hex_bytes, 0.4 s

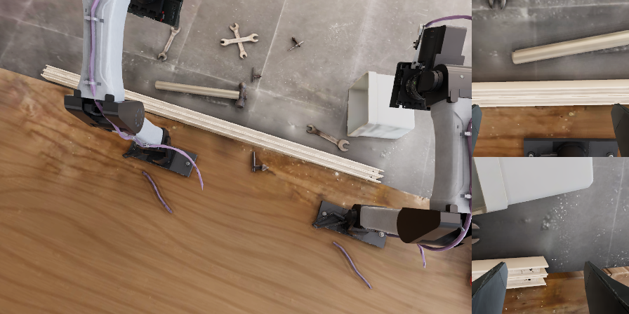R 427 688 285, 35 86 37, 93 -28 -22, 50. L -182 618 474, 14 89 44, 94 1 -34, 87. Camera 920, 0 98 21, 100 0 0

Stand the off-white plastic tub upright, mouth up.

81D61195663686A6636D1800800800800800800000
